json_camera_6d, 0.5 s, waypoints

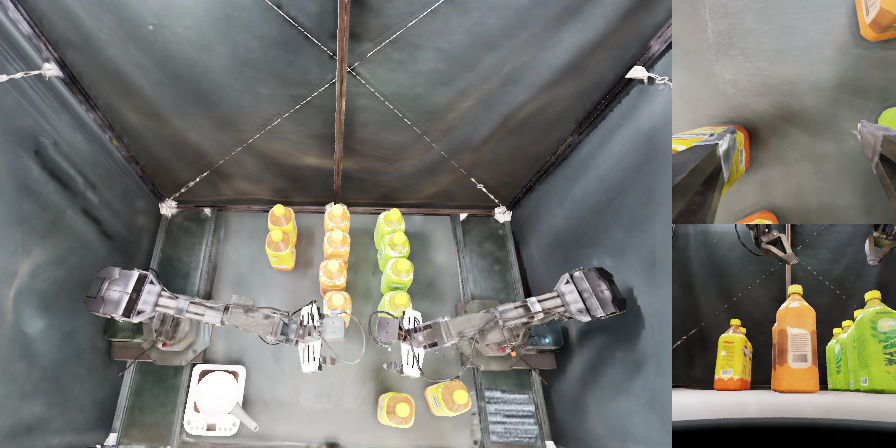R 129 314 985, -50 42 76, 15 -82 55, 69. L -4 303 982, 61 40 68, -4 -85 53, 69. Camera 1251, 2 -43 -90
{"right": {"position": [0.129, 0.314, 0.985], "rotation": [-0.852, -0.394, -0.344, 0.154, -0.818, 0.555], "gripper": 0.069}, "left": {"position": [-0.004, 0.303, 0.982], "rotation": [-0.790, 0.355, 0.501, -0.043, -0.846, 0.531], "gripper": 0.069}}

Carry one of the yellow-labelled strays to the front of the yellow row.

{"right": {"position": [0.215, 0.434, 0.923], "rotation": [-0.868, -0.343, -0.360, 0.164, -0.880, 0.446], "gripper": 0.069}, "left": {"position": [0.095, 0.422, 0.933], "rotation": [-0.713, 0.234, 0.661, 0.099, -0.900, 0.425], "gripper": 0.069}}
